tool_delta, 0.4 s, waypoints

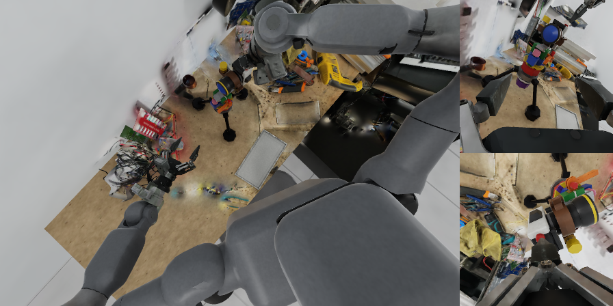R 60 752 374, -13 97 20, -92 -5 -38, 0. L -142 845 139, 50 13 86, 81 -44 -40, 87. Camera 1094, 0 99 12, 100 0 0

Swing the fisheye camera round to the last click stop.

R506489484479514515500 L500500500500500500501
